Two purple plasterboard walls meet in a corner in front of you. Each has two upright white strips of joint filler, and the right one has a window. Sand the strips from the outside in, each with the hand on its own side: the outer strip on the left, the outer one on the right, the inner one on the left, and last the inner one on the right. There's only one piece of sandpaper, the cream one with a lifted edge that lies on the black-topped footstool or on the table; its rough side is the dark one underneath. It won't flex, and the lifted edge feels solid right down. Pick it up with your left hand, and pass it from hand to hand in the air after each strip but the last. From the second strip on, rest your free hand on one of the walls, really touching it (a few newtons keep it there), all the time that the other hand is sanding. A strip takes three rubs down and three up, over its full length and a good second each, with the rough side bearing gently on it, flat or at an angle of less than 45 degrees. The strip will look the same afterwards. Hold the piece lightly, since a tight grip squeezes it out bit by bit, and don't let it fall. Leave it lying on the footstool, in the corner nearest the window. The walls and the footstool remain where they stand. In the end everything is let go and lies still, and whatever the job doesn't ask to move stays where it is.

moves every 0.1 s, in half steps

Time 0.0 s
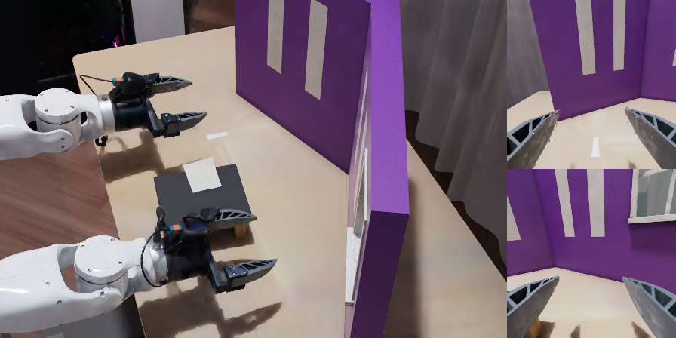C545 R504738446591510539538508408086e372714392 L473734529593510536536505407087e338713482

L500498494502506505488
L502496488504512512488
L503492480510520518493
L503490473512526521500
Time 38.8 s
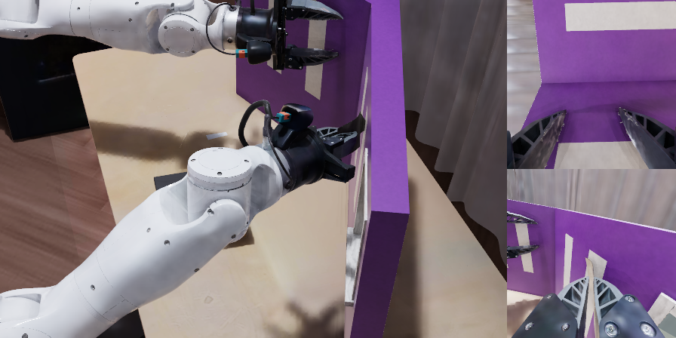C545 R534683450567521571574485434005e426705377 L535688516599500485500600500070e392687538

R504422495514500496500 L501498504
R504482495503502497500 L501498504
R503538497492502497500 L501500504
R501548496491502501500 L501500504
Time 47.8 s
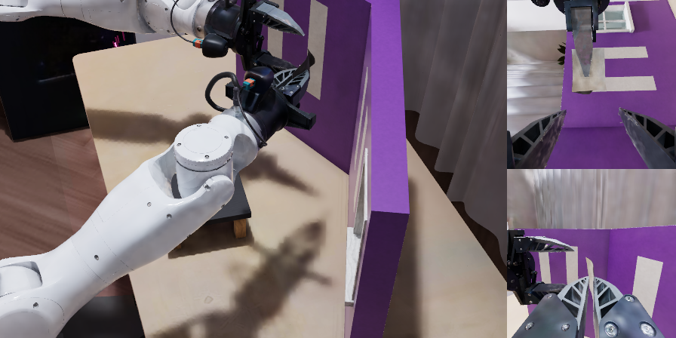C545 R519684486552501585585499448005e420711394 L519685501582500442500600500070e387682545

R490510522 L490506492500508500500
R491510520 L490508492502508501500
R492508518502496501500 L492506493501506503500
R492506518 L491504490502506501500
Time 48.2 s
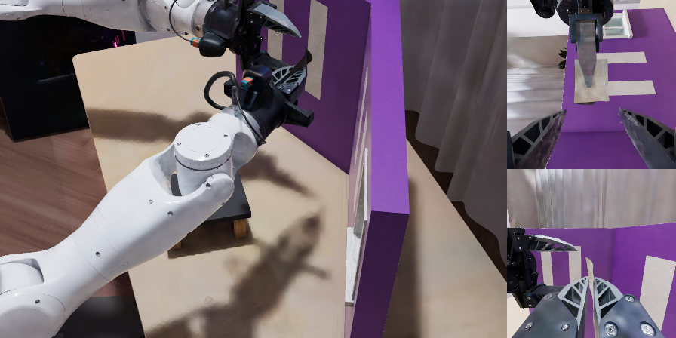C545 R518685489551500586586499449005e420711395 L517686499579500439500600500070e387682545

R492508518 L490506492500506500500
R492506516502496501500 L492506493502506501500
R494506511 L495506496
R494504506 L497504497
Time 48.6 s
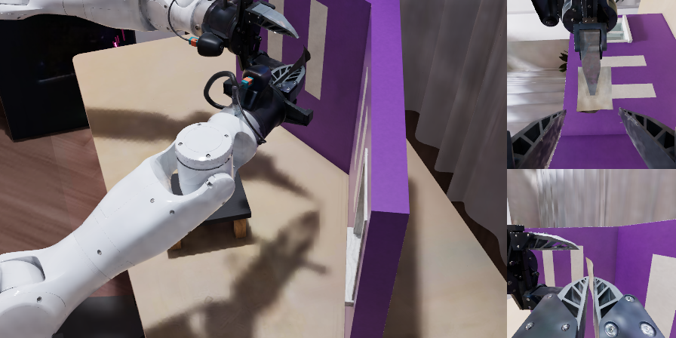C545 R517686490550499586586499450005e420711396 L517685499578499437501600500070e387682545

R494502506 L496508499
R494502504 L496508499
R494502504 L496506499
R494502504 L498502499
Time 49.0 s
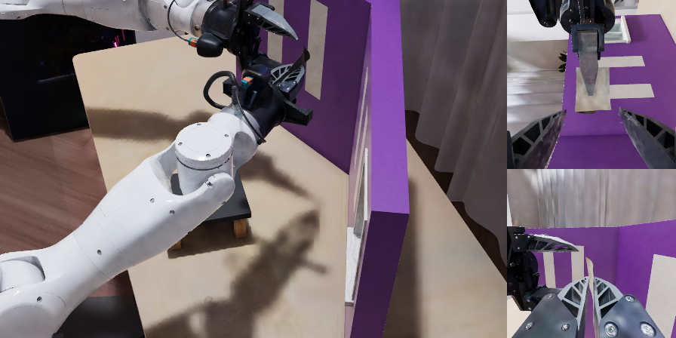C545 R517686490550499587587500450005e420711396 L516686499577500437500600500070e387682545

R496502505 L499502497
R497502503
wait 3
L505500493
L509498486500502500500
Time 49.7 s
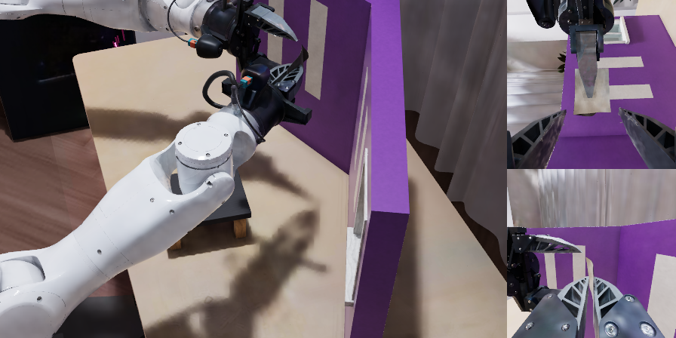C545 R517686491549499587587500451005e420711396 L516686498577500436500600501070e387682545

L512496483
L512496485502502501500
L507498492
L509496493
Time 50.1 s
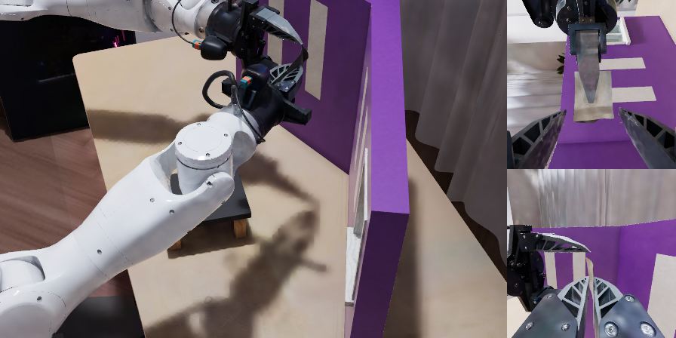C545 R517686491549499587587500451005e420711396 L518686496576501435500600502070e389681544

L512498491
L512498489
L508498494498502499495
L503498497498502499495
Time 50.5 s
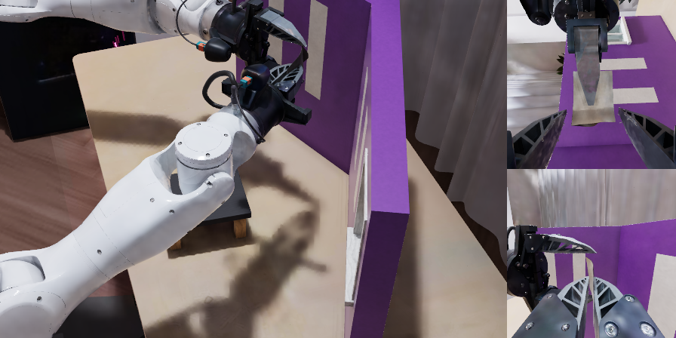C545 R517686491549499587587500451005e420711396 L520686494576501435499600501068e391681543

L503498499501500498490
L501498498501500498490
L503496499500500500490
L503496499500500500490
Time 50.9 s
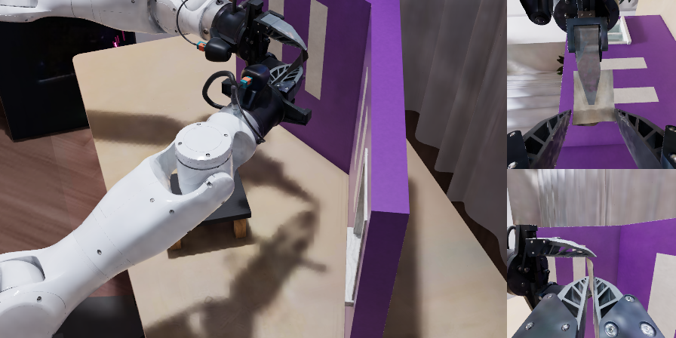C545 R517686491549499587587500451005e420711396 L520686495576501435500600502055e391681543

L501498498500500500490
L501498498498500499490
L501498498498500499495
L501498498500500500495
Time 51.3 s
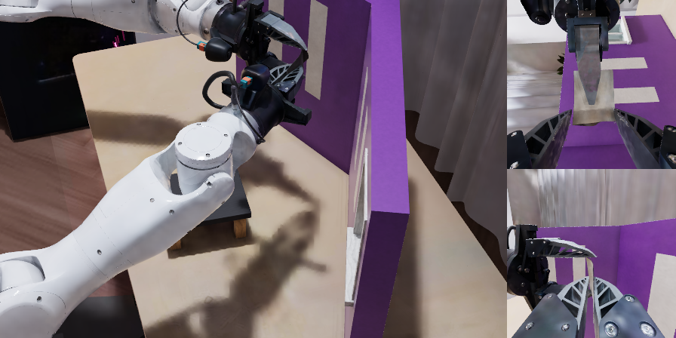C545 R517686491549499587587500451005e420711396 L520686495576501435500600502054e391681543

L500500500500500500495
L500500500500500500505
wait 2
R500500500500500500526
R500500500500500500526
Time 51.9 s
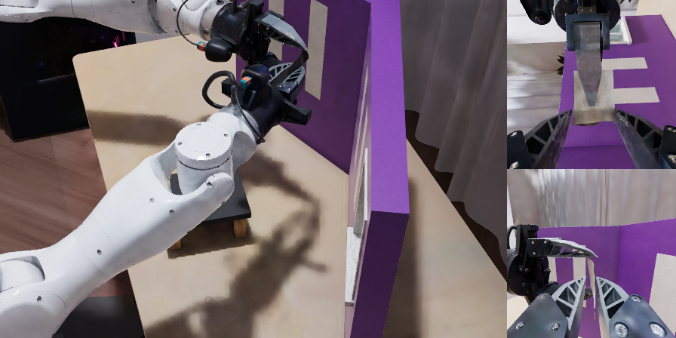C545 R517686491549499587587500451013e420711396 L520686494576501435500600502054e391681543

R501500498500500500517
hold
hold
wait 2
R493500483 L512500521
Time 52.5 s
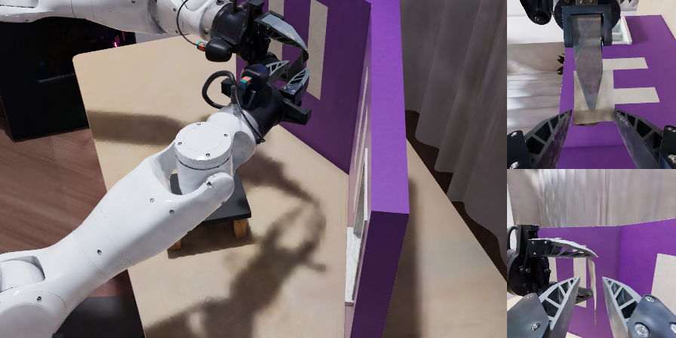C545 R516686491549499587587500451030e419712396 L520686495576501435500600501054e392681543

R483500469 L524500540
R491504454497510501500 L530494559500488500500
R501506449497518501500 L526492566500478500500
R521506457500524500500 L507484558500470500500
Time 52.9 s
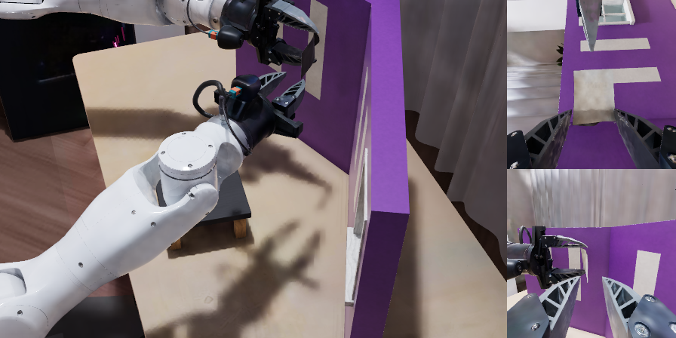C545 R515686483554500584584500446030e415713392 L525685504580501440500600501054e393680542

R538506464500526500500 L492482546500464500500
R540504471500528500500 L486478529498466499500
R541504474500528500500 L484478526498468499500
R540506476501528503500 L486476529501466498500
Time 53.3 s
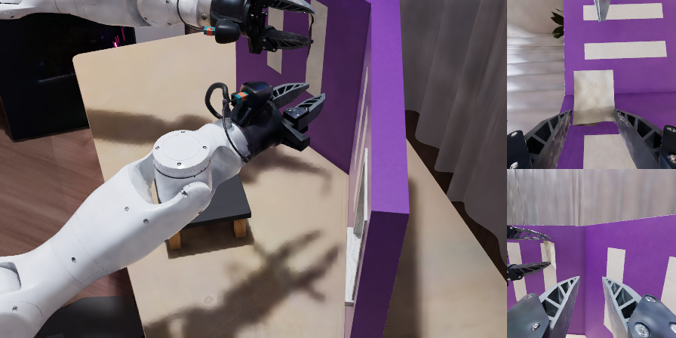C545 R523687477570500572572499430030e412714396 L524681513593501464499600501054e384682546

R541506474501528503500 L488478530501466498500
R524504485500516500500 L491486514500482500500
R523504489500512500500 L497490514500486500500
R528504486500514500500 L502492526500480500500
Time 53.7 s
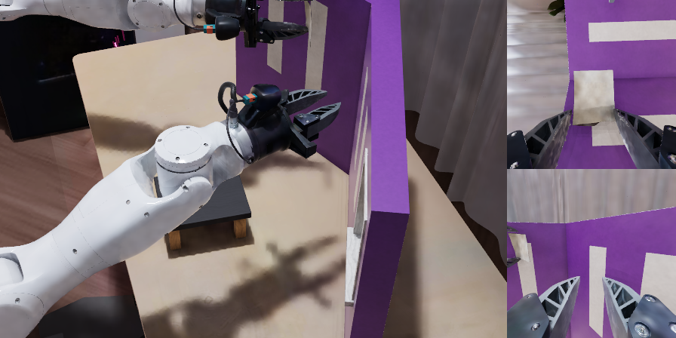C545 R530687473580500560560500420030e411714400 L523678519599501483500600501054e381683546

R527502488500514500500 L502492520500482500500
R523502489500512500500 L502492511498486499500
R513500494500506500500 L502496505498492499500
R511502498499506502500 L503500503500494500500
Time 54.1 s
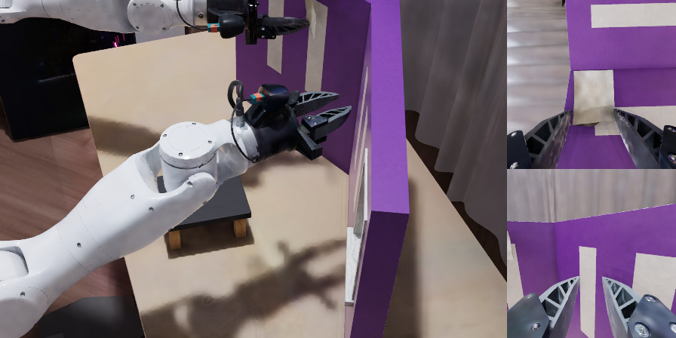C545 R533688471584500554554500416030e412714403 L523677522600500492500600500054e382684546

R516502497499506502500 L508500507500494500500
R515500499500506500500 L511498506500494500500
R516500497 L509500510500492500500
R516502497500504500500 L510502508500492500500
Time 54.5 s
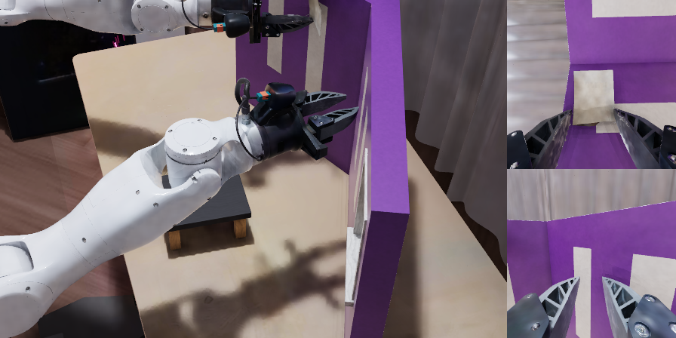C545 R536688471586500552552500414030e413713405 L525677523600500497500600500054e383685545

R511502498 L507502505
R507502498
hold
hold
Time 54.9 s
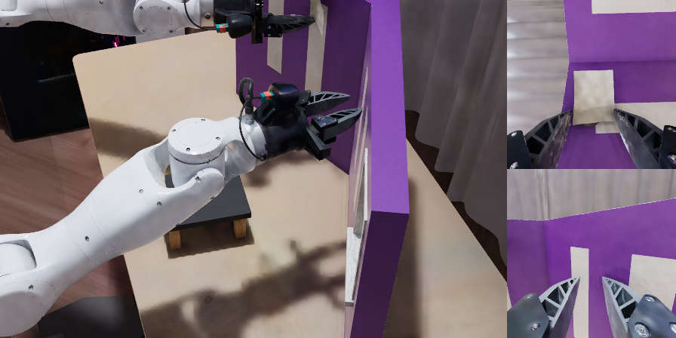C545 R537688470586500551551500414030e414713405 L525677524600500499500600500054e384685544

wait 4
R505500498500502500500 L505500504500498500500
R511500498 L508502507
R509498499 L507502505
hold
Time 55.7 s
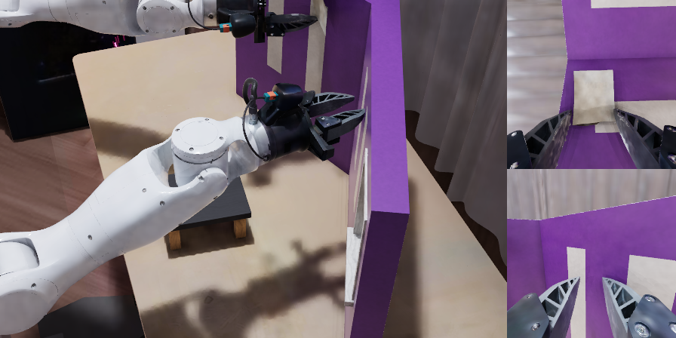C545 R539688470587500550550500413030e415713406 L526677525600500500500600500054e385685544

hold
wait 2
L500528500
L500558500
L499584504
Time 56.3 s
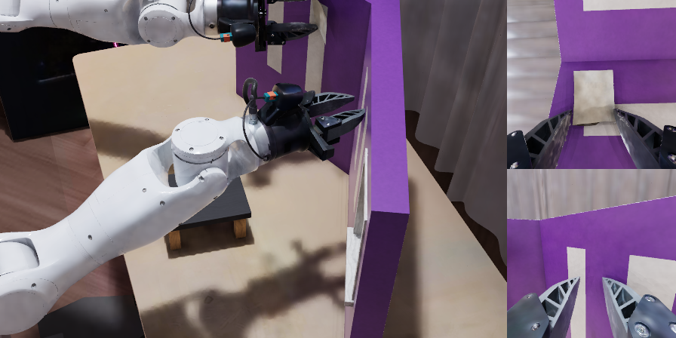C545 R539688470587500550550500413030e415713406 L527683524600499499501600500054e385687542

L498588506
L500566506
L498566506
L498570506
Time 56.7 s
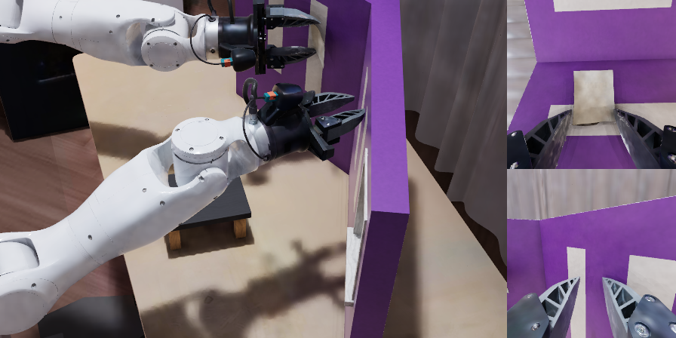C545 R539688470587500550550500413030e415713406 L527694524600498499502600500054e384690540

L498576506
L498574506
L498574506
L498574506
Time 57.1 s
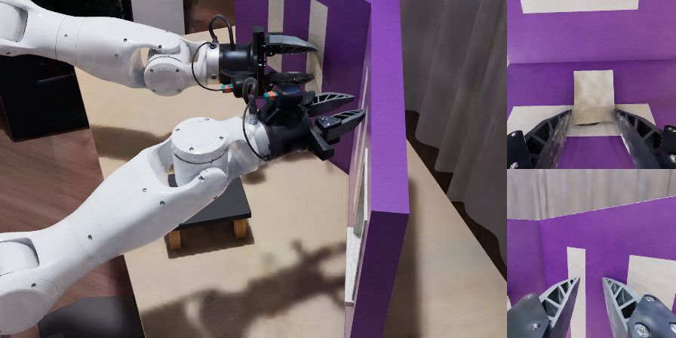C545 R539688470587500550550500413030e415713406 L527709524600499499501600500054e385694535

L497572508
L498574506
L497570508
L497568508
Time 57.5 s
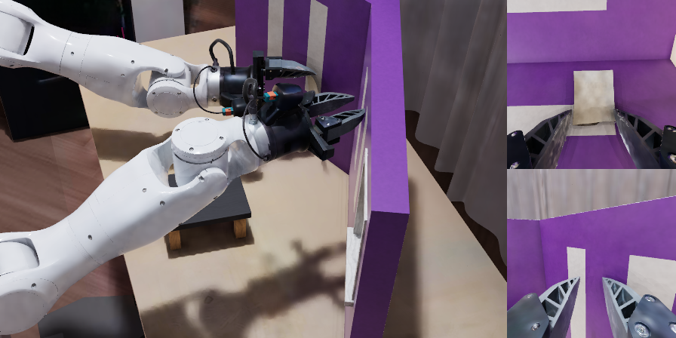C545 R539688470587500550550500413030e415713406 L527721524600500499500600500054e387696531

L498570506
L497558508
L497500509
L500450506
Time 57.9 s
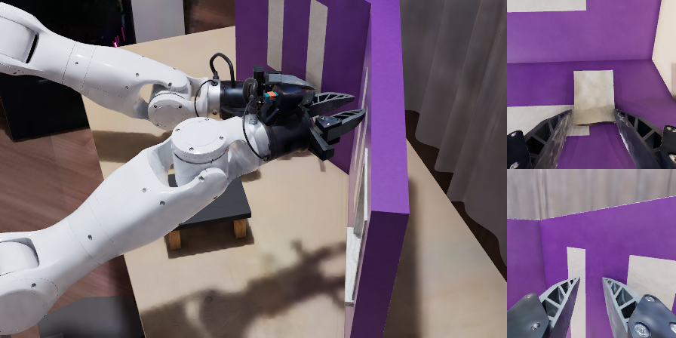C545 R539688470587500550550500413030e415713406 L526729524600501499499600500054e388698528

L502424505
L502418505e481492523
L500410506e484490522
L499408508
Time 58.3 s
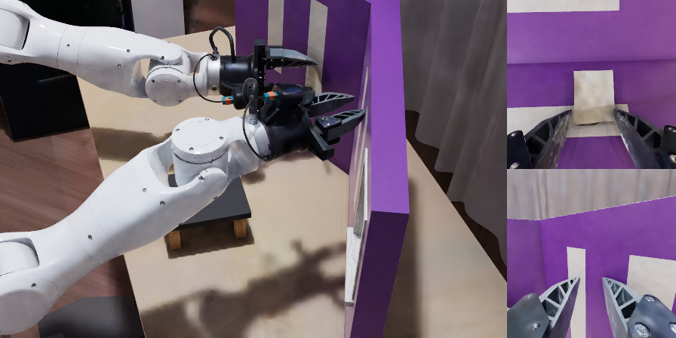C545 R539688470587500550550500413030e415713406 L527713524600502499498600500054e385695534

L499408508
L500404506
L500404506
L500406506
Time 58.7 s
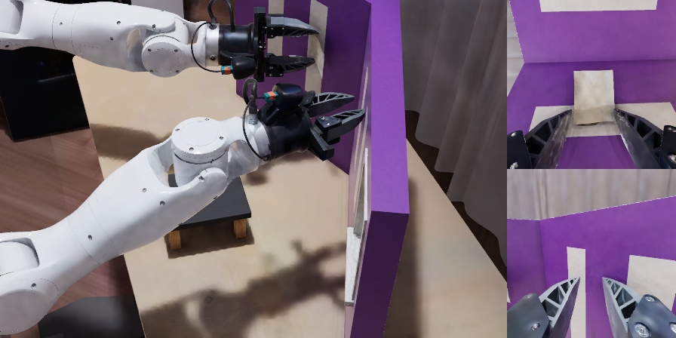C545 R539688470587500550550500413030e415713406 L527697524600502499498600500054e384692538

L500410506
L499414508
L499416508
L499420508
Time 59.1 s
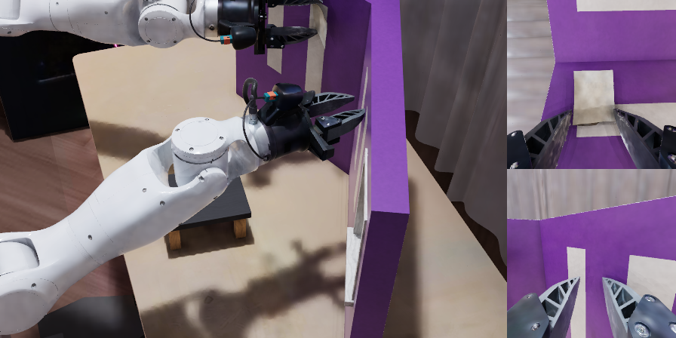C545 R539688470587500550550500413030e415713406 L527681524600502499498600500054e385688541

L499478508
L499536508
L498554506
L497566508
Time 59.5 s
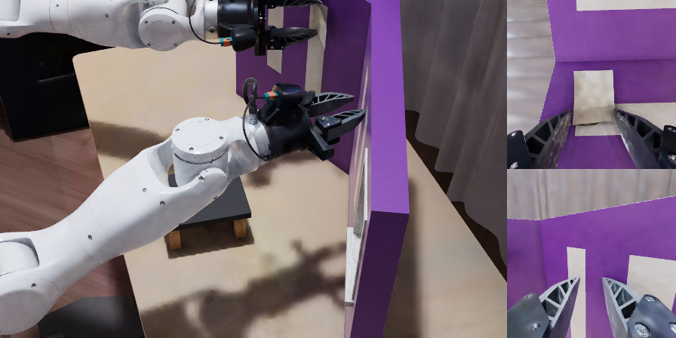C545 R539688470587500550550500413030e415713406 L527684524600500499500600500054e384688541

L498566506
L498570506
L499572508e496524480
L500572506e498524476
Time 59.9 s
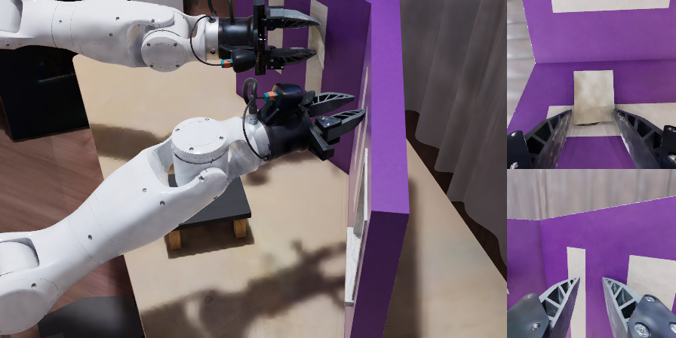C545 R539688470587500550550500413030e415713406 L527694524600499499501600500054e384692538

L497572508
L497568508
L498576506
L497578508
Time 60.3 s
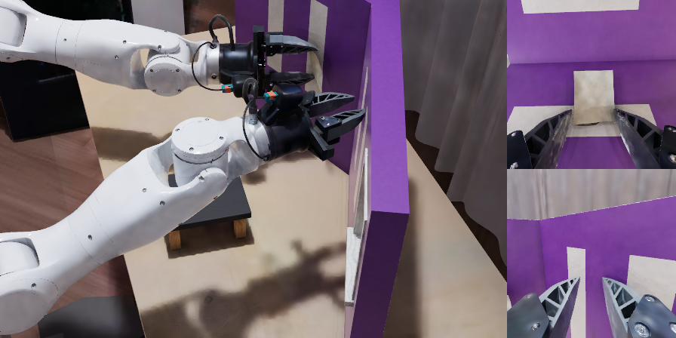C545 R539688470587500550550500413030e415713406 L527709524600499499501600500054e384696533

L497574508
L498574506
L497570508
L497570509
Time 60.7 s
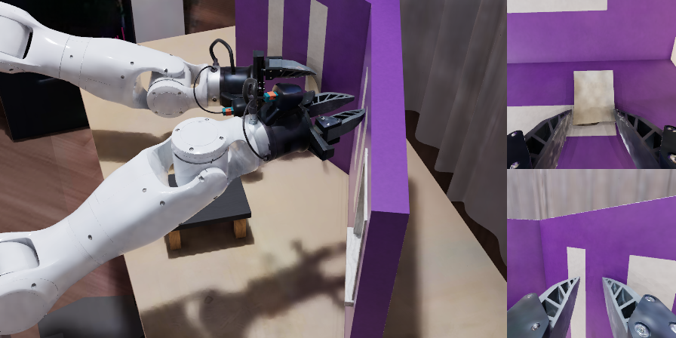C545 R539688470587500550550500413030e415713406 L527722524600499499501600500054e386698529

L497572508
L497558508
L499500510
L502448507
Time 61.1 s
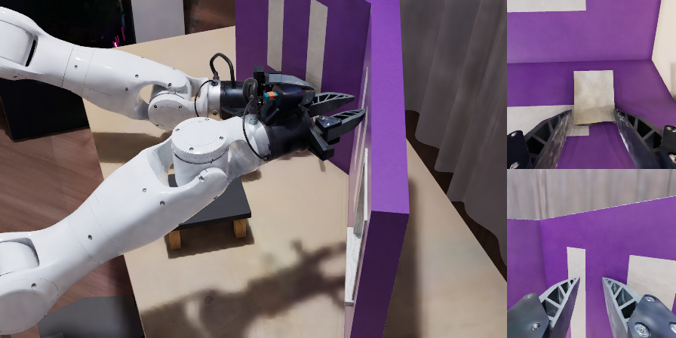C545 R539688470587500550550500413030e415713406 L526728524600501499499600500054e387699527

L502422507
L500416506
L500410506
L502406507
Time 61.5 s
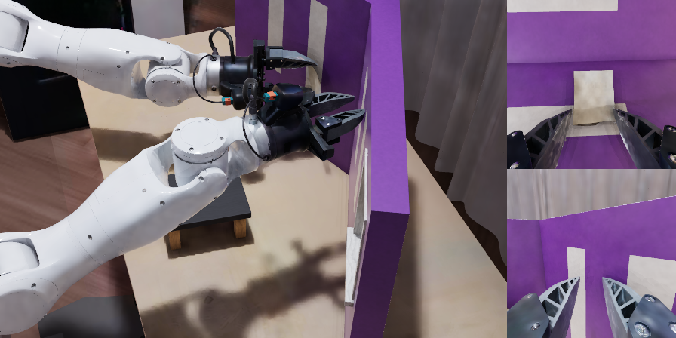C545 R539688470587500550550500413030e415713406 L527714524600502499498600500054e384696533

L502404507
L501404509
L499404508
L499404508e499486515
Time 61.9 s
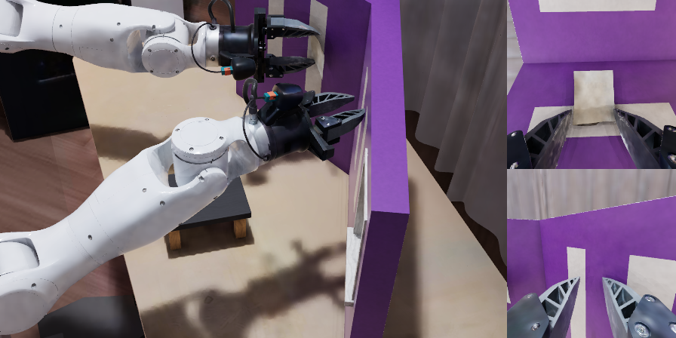C545 R539688470587500550550500413030e415713406 L527697524600502499498600500054e384693537

L501406509e502488511
L500410511
L499414510
L499418510
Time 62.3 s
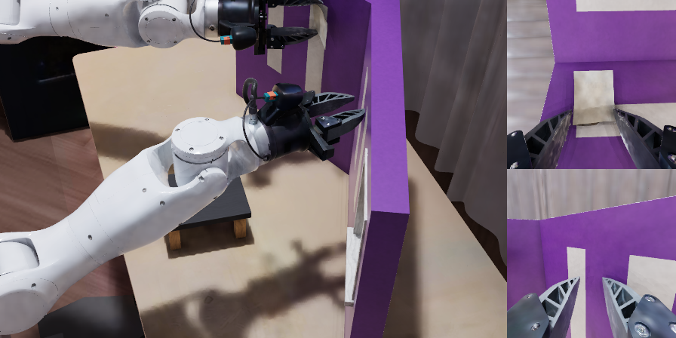C545 R539688470587500550550500413030e415713406 L527682524600502499498600500054e384690539

L499478508
L499536510
L497552508
L497566509501496504500
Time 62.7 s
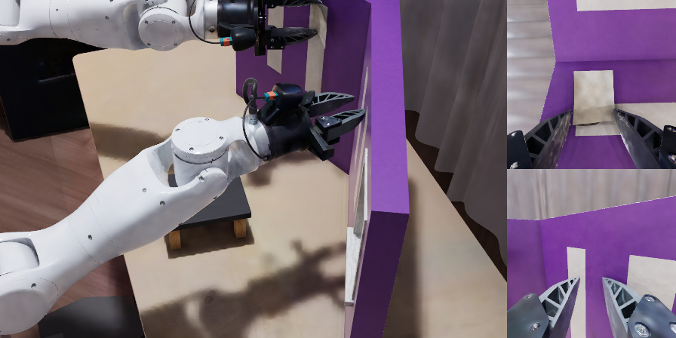C545 R539688470587500550550500413030e415713406 L527684524600499499501600500054e384691539

L500568506
L500572506
L499574510
L497572508
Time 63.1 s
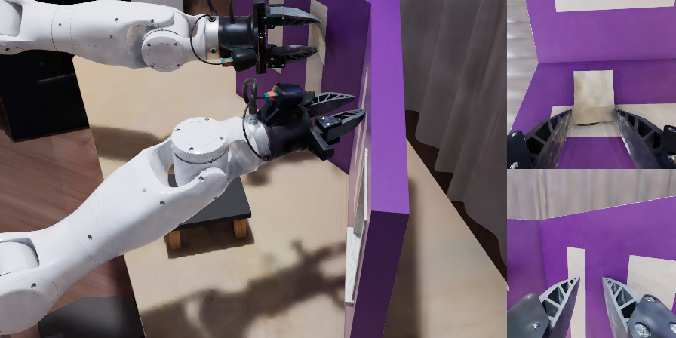C545 R539688470587500550550500413030e415713406 L527693524600498499502600500054e384694536

L497582508
L497578509
L500576506
L497576508
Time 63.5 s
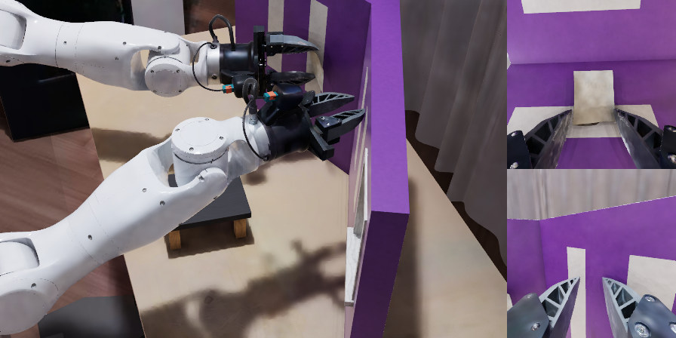C545 R539688470587500550550500413030e415713406 L527709524600499500501600500054e384697532

L497578509
L497576509
L497572509
L496572511
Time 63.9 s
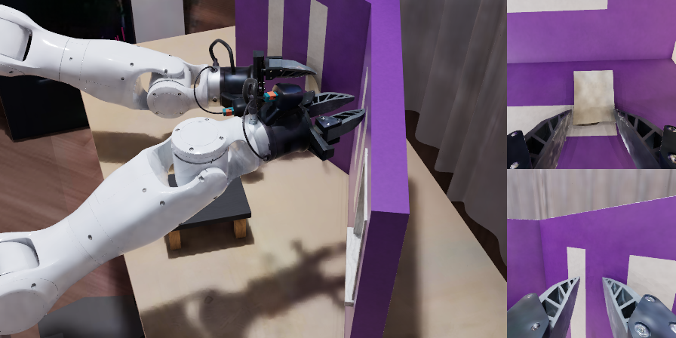C545 R539688470587500550550500413030e415713406 L527722524600499500501600500054e386699528

L497572508
L497560509
L499500510
L502450507
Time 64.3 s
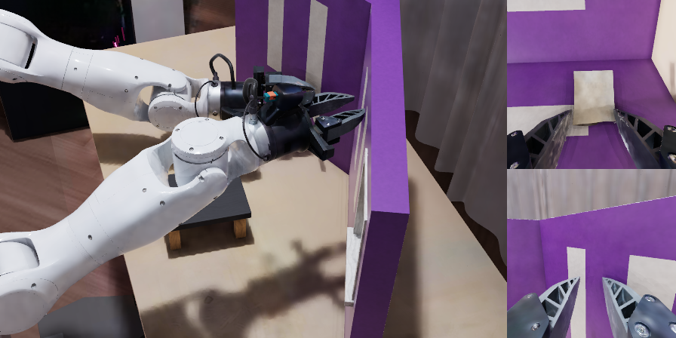C545 R539688470587500550550500413030e415713406 L527728524600501500499600500054e387700526

L502422507
L499416508
L499410508
L501406509
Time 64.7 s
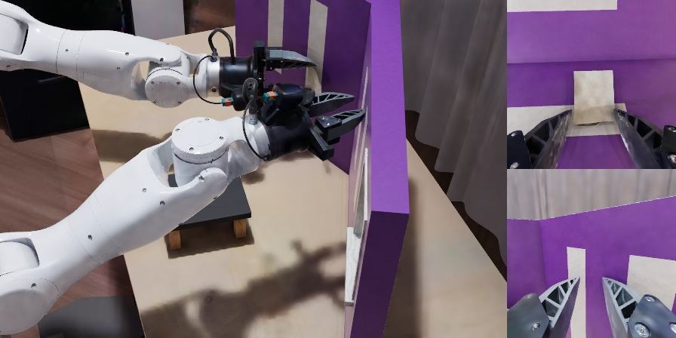C545 R539688470587500550550500413030e415713406 L526714524600502500498600500054e384698532

L502402507
L501400509e494488517
L501402509e497488516
L500404511
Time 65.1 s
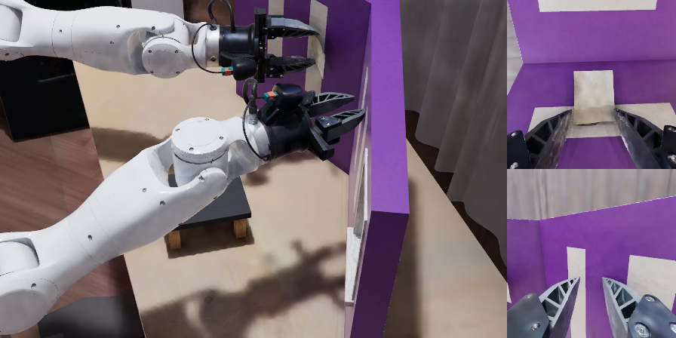C545 R539688470587500550550500413030e415713406 L527697524600502500498600500054e383695535

L499408510
L499408510
L499414510
L499418510
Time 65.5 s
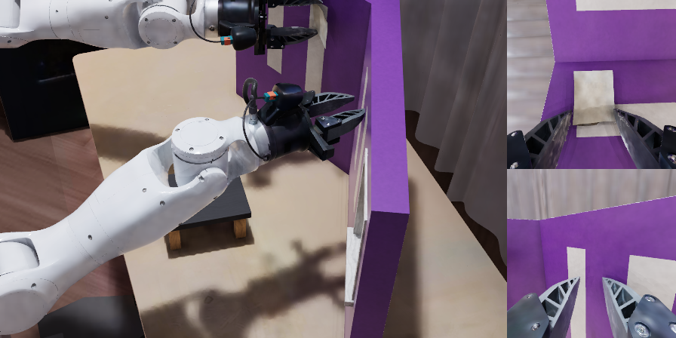C545 R539688470587500550550500413030e415713406 L527682524600502500498600500054e384691538

L499448510
L499474508
L499496508
L499496508
L499496508
L499496508
L500496506
L500496506
L500498506
L486498491500506500500
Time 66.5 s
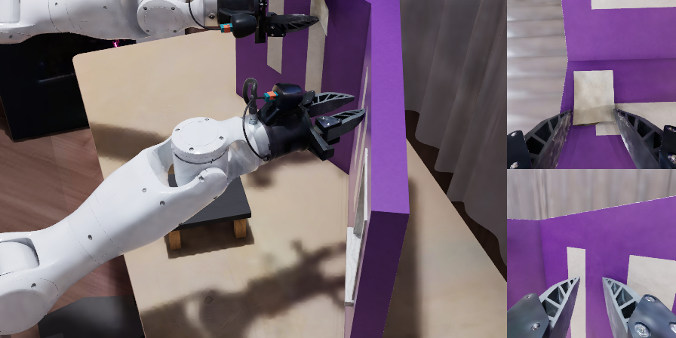C545 R539688470587500550550500413030e415713405 L526677524600500499500600500054e385690539

L472498477500514500500
R482500502500492500500 L473510450500528500500
R462500506500484500500 L479520431500536500500
R440500502500476500500 L487524440499532502500
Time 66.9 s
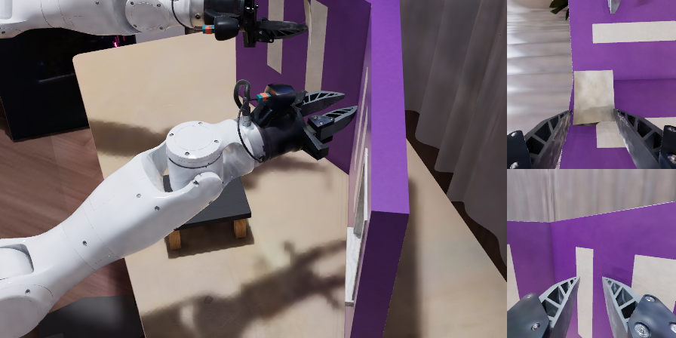C545 R533687471582500557557500418030e413714402 L522677516598499481501600500054e381689542

R429498503500472500500 L494528451499530502500
R439498500500478500500 L497524461499524502500
R435498503500476500500 L497524461501524503500
R428496505500470500500 L495522447502530501500
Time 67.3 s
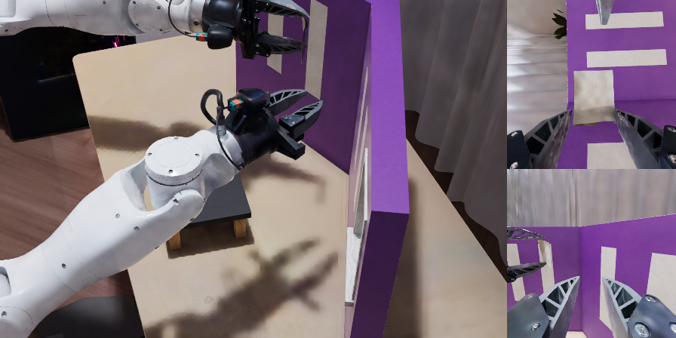C545 R520686473570499572572500430030e409715394 L521681508593500463501600501054e382688542

R445498500497476501500 L497520459499524502500
R457498508497478501500 L497520459499524502500
R458496517500476500500 L497518454499524502500
R463498515500478500500 L497520459499522502500
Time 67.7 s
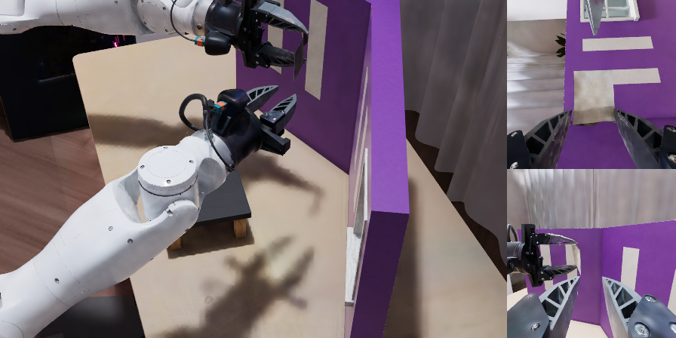C545 R510686475557500582582501443030e408715388 L520684501585500448500600501054e385687542

R476500509498486499500 L497516467497516501500
R495500513498492499500 L499512478499510502500
R504500518 L498510476500510500500
R506500519500496500500 L497508478500508500500
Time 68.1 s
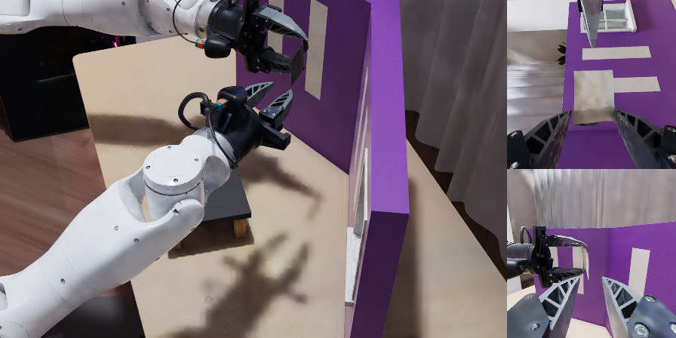C545 R510686477553500585585500447030e410714387 L520685499582500443501600500054e387687541

R504502518 L497512478499508502500
R503502516500496500500 L497508478499508502500
R503500516 L498508480500508500500
R505500517500496500500 L496508480500508500500
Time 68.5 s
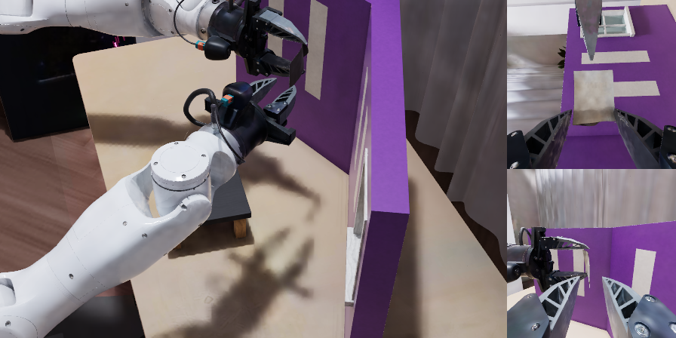C545 R511686480551500586586500449030e413714389 L520685497580500440501600500054e389686541

R502500513 L498510482
R499502508 L497506484
R496502505 L497506484
R497502503 L496506486
R497500503 L496506486
R497500503 L496506486
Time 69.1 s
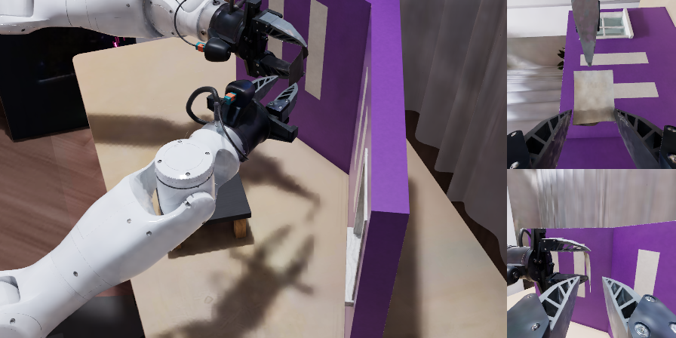C545 R512686481550500586586500450030e414713389 L520686496579500439500600500054e389686540

R497500503 L498504489
L498502493
L499502496
hold
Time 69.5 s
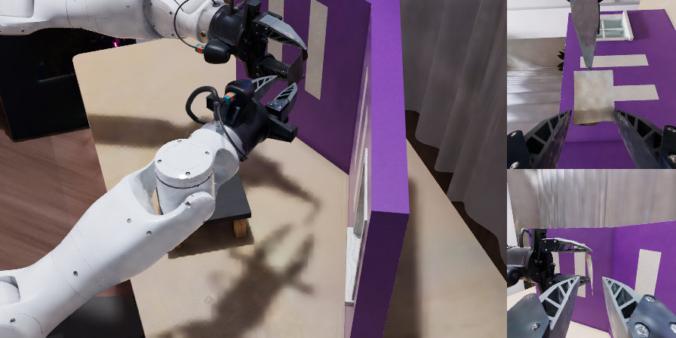C545 R511686481550500586586500450030e414713389 L520686495579500438500600500054e389686540

hold
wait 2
R509502516500498500495
R516502527502498501495
R517502525
